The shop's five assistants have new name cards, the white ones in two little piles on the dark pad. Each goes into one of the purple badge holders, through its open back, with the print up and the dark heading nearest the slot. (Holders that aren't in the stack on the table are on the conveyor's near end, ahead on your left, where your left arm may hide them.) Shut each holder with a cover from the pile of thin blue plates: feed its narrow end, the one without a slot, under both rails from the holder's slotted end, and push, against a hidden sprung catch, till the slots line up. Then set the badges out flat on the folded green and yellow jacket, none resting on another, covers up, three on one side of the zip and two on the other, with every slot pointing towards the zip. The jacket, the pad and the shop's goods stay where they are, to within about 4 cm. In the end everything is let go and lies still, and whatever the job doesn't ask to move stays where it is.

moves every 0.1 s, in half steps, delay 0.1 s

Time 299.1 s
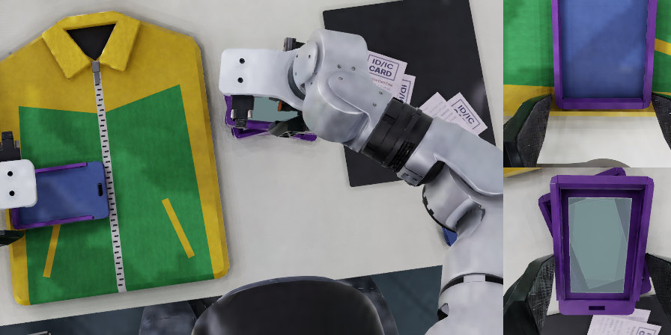C580 R506735308473596503508499600066e548685278 L432740280535594506515500401072e428677237

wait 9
R502486498 L500478500
R502470498 L500458500
R505474466498488500490 L525460493
R507486438498478500490 L549476485500502498500
R509498394498462500490 L586484478500508498505
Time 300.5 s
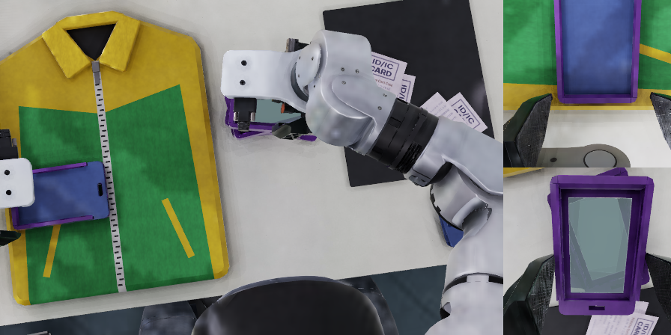C580 R507732305473596503505498600066e550684277 L434735279535594505514500401072e427673235

R510502370498452500490 L609482475500510500505
R509506378500454498490 L613482469500510500506
R506512398500460498490 L609484469500508500500
R508530416500468498490 L582488475500506500500
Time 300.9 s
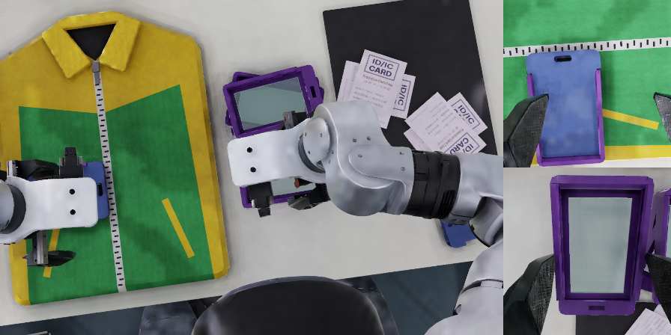C580 R509734285474596495479500598066e558687273 L452732274535594502508499400078e426669231

R512546427498472498490 L561492480
R506548454500482500490 L534496489
R503542478500490500490 L515500492
R503530494 L505502495
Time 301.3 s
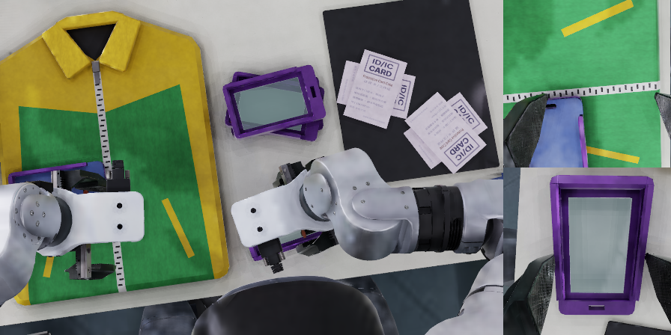C580 R510741274475597491466500594066e560690269 L461730271535594502506500400079e426670232

R501522496 L503502496
R501512494 L503500496
R501508494 L503500496
R501504494 L503502496
